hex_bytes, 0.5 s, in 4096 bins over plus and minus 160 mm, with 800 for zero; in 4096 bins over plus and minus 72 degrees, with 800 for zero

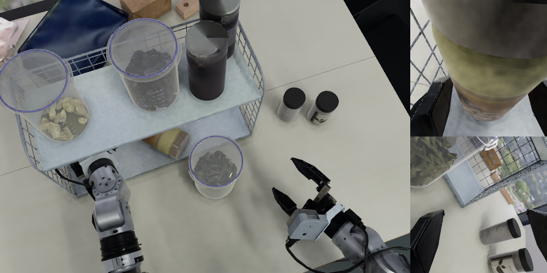R 150 732 185, -63 22 75, 33 -80 51, 75. L -244 785 280, -47 48 74, 85 1 53, 62. Camera 846, 0 94 34, 100 0 0

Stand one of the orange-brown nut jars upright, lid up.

8008008008008008000CA7F58078047FD7F6802109
